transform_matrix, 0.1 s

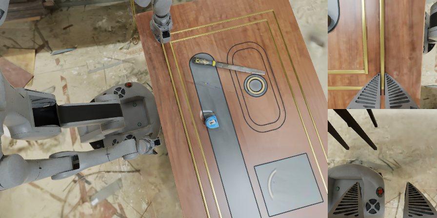R 241 -257 -268, 21 0 -98, 0 -100 0, 119. L 430 261 16, 0 1 -100, -100 0 0, 8. Base. Camera 312 -250 1003, 4 15 -99, 97 -25 0
right matrix: 0.977 0.001 0.214 0.241 0.002 -1.000 -0.003 -0.257 0.214 0.004 -0.977 -0.268; gripper: 0.119
left matrix: 0.003 -1.000 0.000 0.430 -1.000 -0.003 0.011 0.261 -0.011 0.000 -1.000 0.016; gripper: 0.008
base: 0.000 0.000 0.000

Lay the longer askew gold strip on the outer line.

right matrix: 0.977 0.000 0.214 0.241 0.001 -1.000 -0.005 -0.257 0.214 0.005 -0.977 -0.268
left gripper: 0.024
